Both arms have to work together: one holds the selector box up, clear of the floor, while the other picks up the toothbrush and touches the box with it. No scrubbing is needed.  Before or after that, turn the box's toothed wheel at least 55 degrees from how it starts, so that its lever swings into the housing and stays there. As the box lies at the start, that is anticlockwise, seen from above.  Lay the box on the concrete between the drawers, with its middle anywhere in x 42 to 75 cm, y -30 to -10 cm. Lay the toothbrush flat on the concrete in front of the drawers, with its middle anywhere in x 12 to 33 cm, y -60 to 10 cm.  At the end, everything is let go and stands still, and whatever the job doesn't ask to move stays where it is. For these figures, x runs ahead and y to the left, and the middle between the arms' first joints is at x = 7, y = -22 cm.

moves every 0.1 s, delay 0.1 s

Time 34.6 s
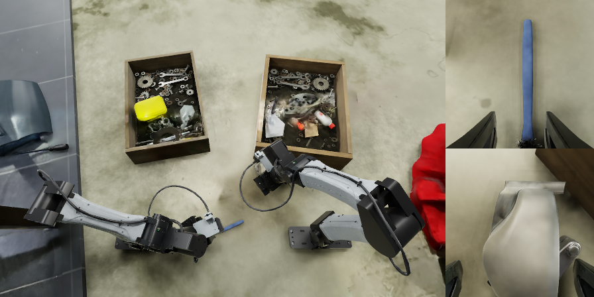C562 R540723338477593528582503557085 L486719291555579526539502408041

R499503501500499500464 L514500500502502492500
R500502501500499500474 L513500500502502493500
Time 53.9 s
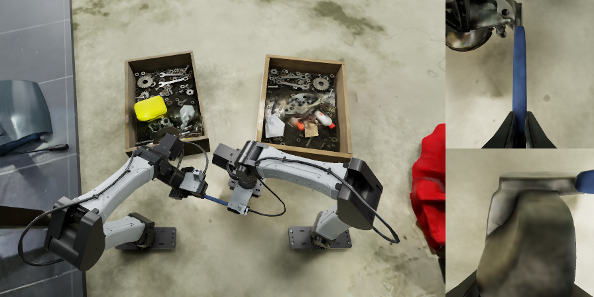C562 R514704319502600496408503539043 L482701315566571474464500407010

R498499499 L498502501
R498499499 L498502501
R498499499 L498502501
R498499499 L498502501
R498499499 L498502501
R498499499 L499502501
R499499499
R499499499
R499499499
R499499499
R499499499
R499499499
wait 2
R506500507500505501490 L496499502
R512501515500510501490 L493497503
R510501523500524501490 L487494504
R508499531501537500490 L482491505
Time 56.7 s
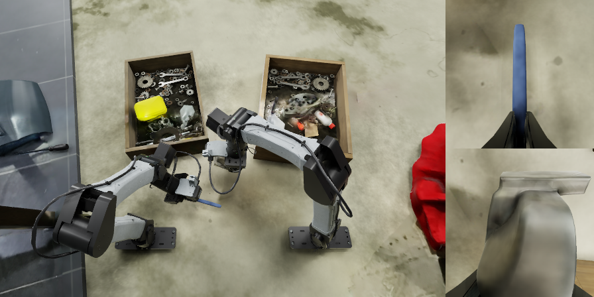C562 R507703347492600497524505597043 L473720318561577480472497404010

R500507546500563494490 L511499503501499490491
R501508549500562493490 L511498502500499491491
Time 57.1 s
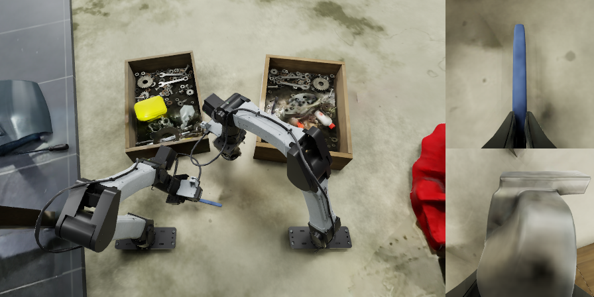C562 R504704360491600500574507567043 L474723319562577483474500404010

R512526555500547493490 L510498498499500491491
R516531552500536492490 L510498498499501491491
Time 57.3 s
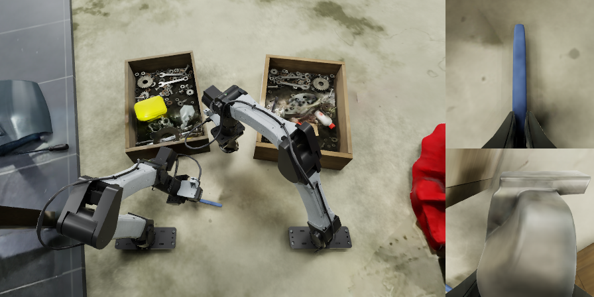C562 R503708369491600501589508546043 L474725319562577483474500403010

R517534536501523492490 L510498499498501491491
R515534522501514492490 L510498499498501491491
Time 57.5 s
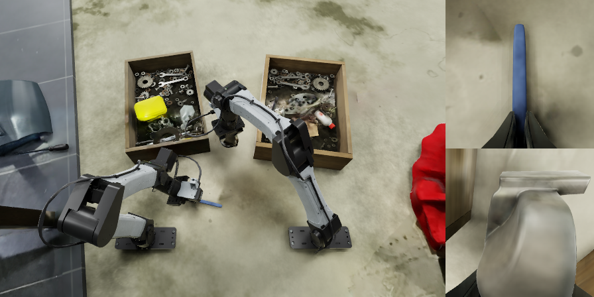C562 R504713375492600500594507533043 L474726319562576483474500403010

R513527511502508493490 L509498498499501492491
R512524509503505494490 L508499498499501492491
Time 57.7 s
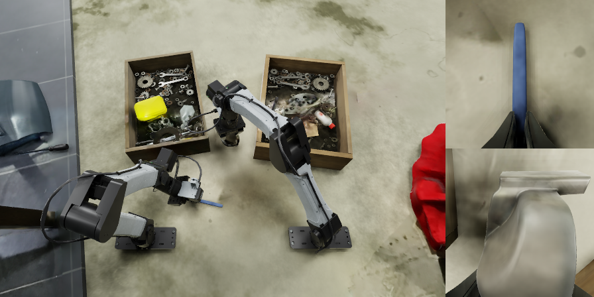C562 R505716376493600500596507528043 L474727319564575483474500403010

R512524508503503494490 L507498498499501493491
R511523508503502494490 L505498496498501494491
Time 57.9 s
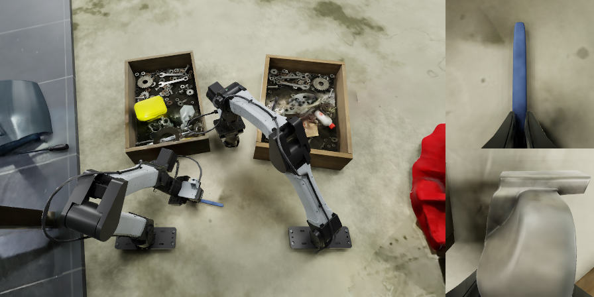C562 R505719376493600499596507527043 L475727320565574483474501403010

R510517509504502494490 L504498495498501495491
R510513509504502494490 L504498495498501496491
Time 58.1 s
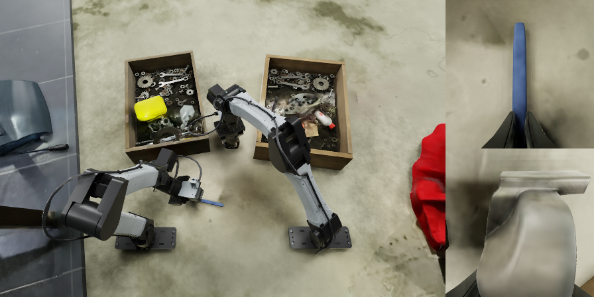C562 R505720376493600499596507527043 L475727320565574483475501403010

R512512508503502493529 L504498495498501496529
R513511507503502493529 L504498495498501496529
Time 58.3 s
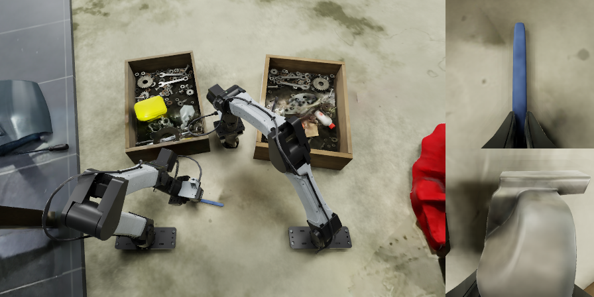C562 R505720376492600500596508527045 L475727320565574483475501403016

R514511506502501493526 L504498495498501496522
R514511506502501493500 L503497497498501497500
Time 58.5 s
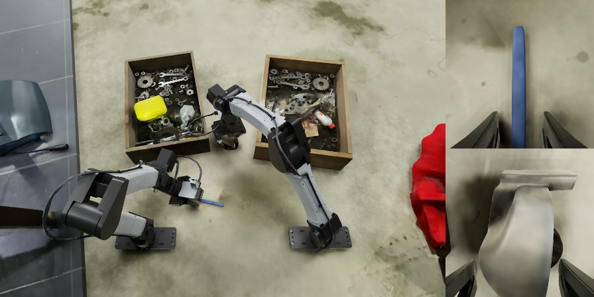C562 R504720377492600501596508527071 L476727320567573483474501403038

R513511504502501493500 L502498496
R511511502501501493500 L501498496
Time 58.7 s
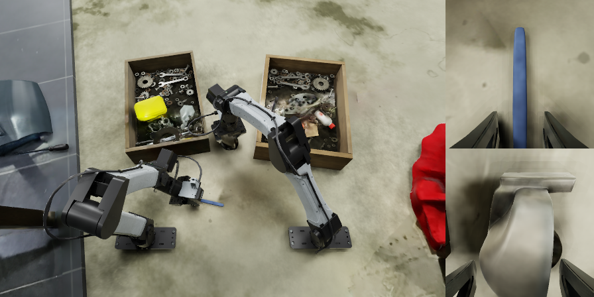C562 R505721377493600502596506527071 L476727320567572483474501403038

R509509502501501494500 L501498496
R506497502501500497500 L501486496499501500505
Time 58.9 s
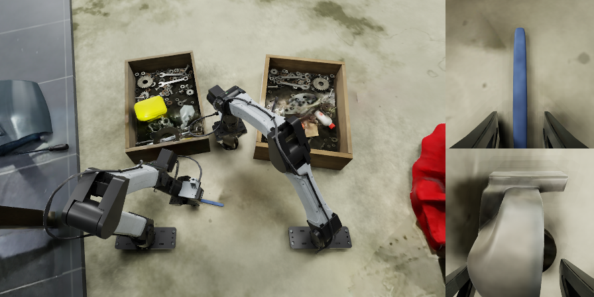C562 R507721377496600503596503526071 L476727320567572483474501403038

R504486500501500499500 L501473496499501501505
R503468497504500501500 L495453501500497505511
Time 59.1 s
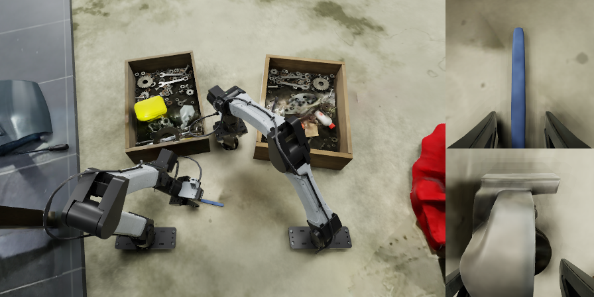C562 R507721378498600503596502526071 L475726318565573482474499403042

R502451496507500502500 L491436509503493507509
R504434488515500505500 L484431511502489510511
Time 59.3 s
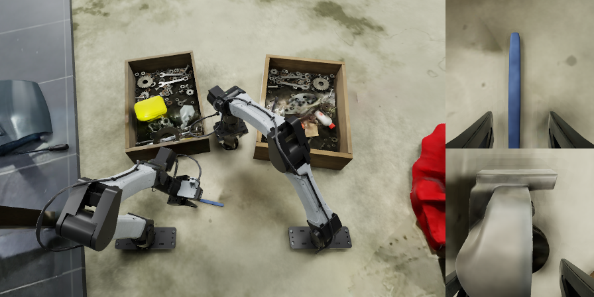C562 R508720377499600503597501526071 L475717321564576487475503403051

R507421480522500508500 L477437505498486513507
R506422475525500510500 L477453498494487512506
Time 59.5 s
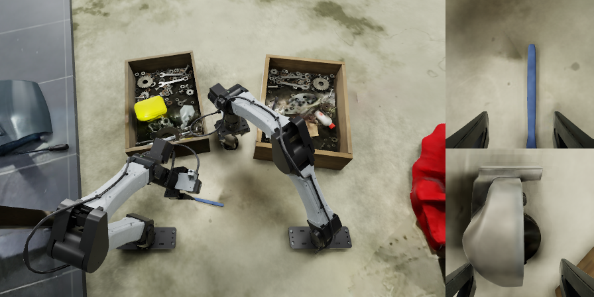C562 R512712373499600509597499526071 L472707324560579493481506402057

R498428481528499513500 L480464495494489510500
R494448491524500511500 L487478493495493506500
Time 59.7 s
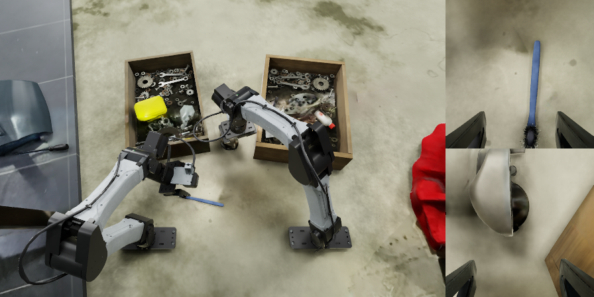C562 R513700368494597521596500527071 L469702324555583494486503401059

R495465496519500509500 L493484495497495503500
R494478502513501506500 L498487498500497500500
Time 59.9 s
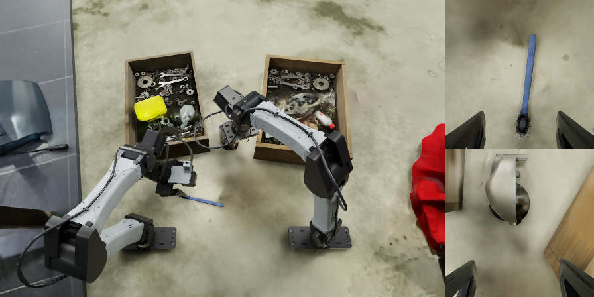C562 R513695366491595530596501527071 L467701323552585493488498401059

R495485503508501505500 L501487501502498498500
R494484504506500505500 L502486504503498497500
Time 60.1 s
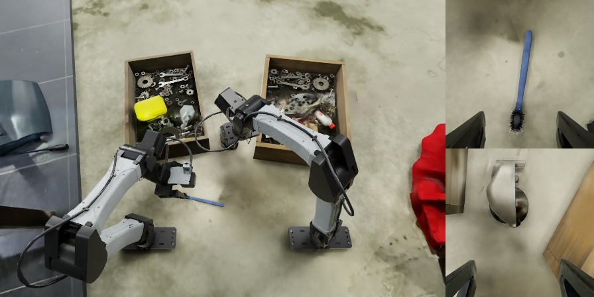C562 R513695367491594533597500526071 L466702322551586492489497401059

R494484502505500505500 L503485504503498497500
R495485501505499504500 L503487504503499497500
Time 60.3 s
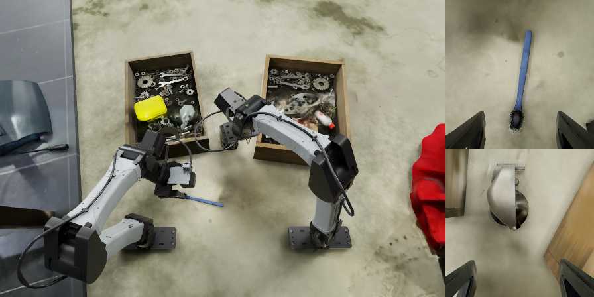C562 R513695367491594533597500526071 L466700323551586493490498401059

R495485501505499504500 L503491503502499497500
R496486500504499504500 L502496500
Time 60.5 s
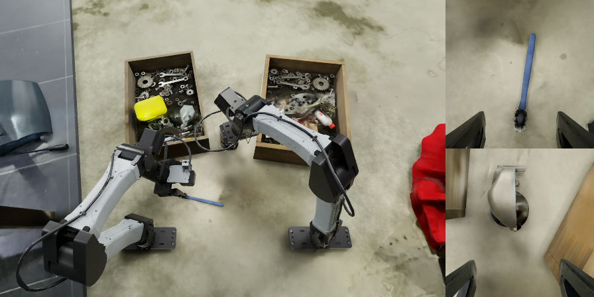C562 R512694367490593535597501526071 L466698323552585495490500400059

R496489500503499503500 L502498499
R498495500 L502499500
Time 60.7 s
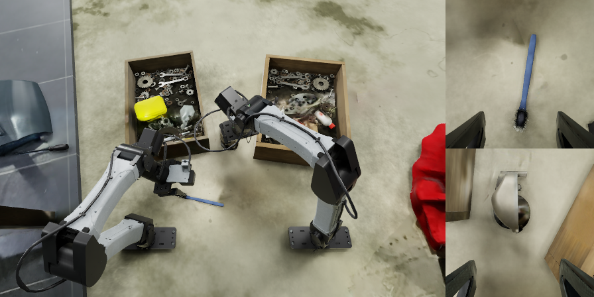C562 R512691367487592537596502526071 L466698323553585495491500400059

L502499500
R500502500
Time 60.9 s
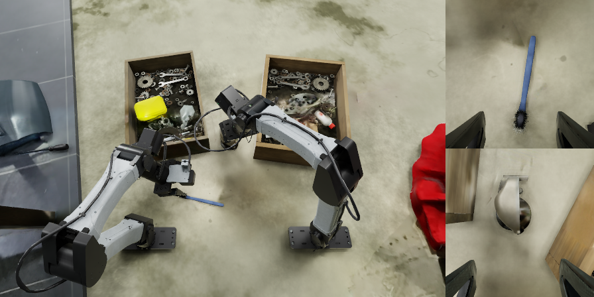C562 R511691367487592538596503527071 L466698323553584495491500400059

R500502500
R500502499
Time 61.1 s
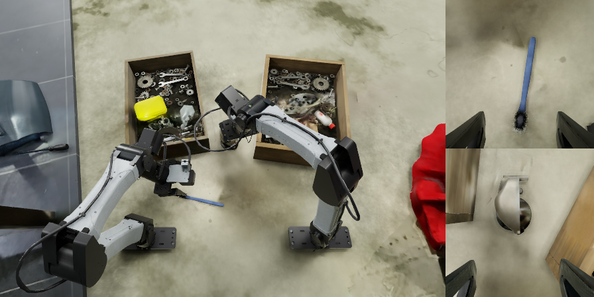C562 R511691367487592538596503527071 L467698323554584495491500400059

R500502499
R500502499
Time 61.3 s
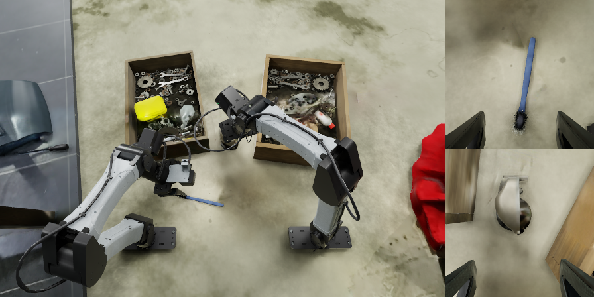C562 R512691367487592538596503527071 L467698323554584495491500400059

R500502500
R500502499
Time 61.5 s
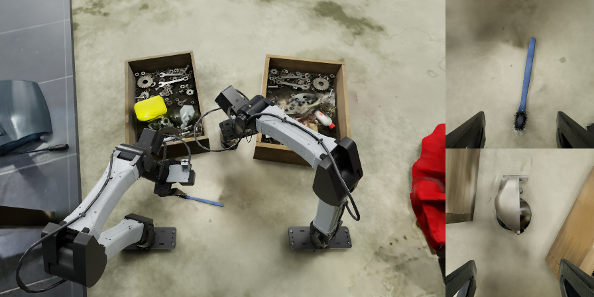C562 R512691367487592538596503527071 L467698323554584495491500400059

R500502499
hold
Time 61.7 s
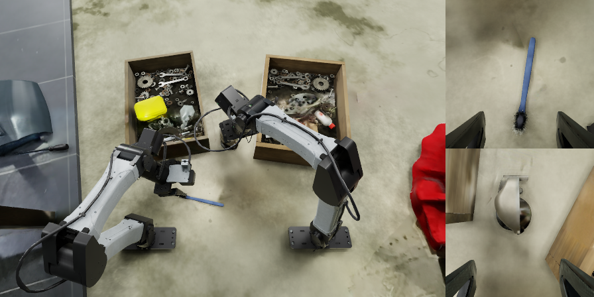C562 R512691367487592538596503527071 L467698323554584495491500400059

hold
hold
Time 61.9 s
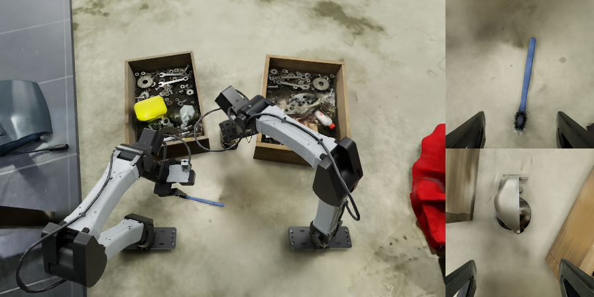C562 R512691367487592538596503527071 L467698323554584495491500400059

hold
hold
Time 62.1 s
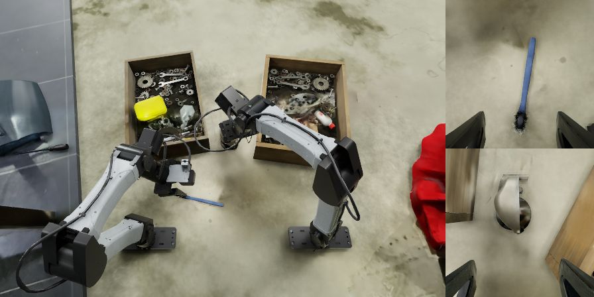C562 R512691367487592538596503527071 L467698323554584495491500400059

hold
hold
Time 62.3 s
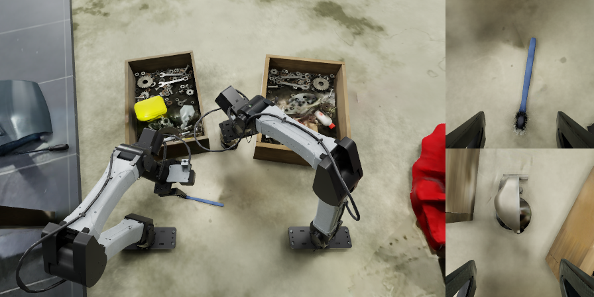C562 R512691367487592538596503527071 L467698323554584495491500400059

done
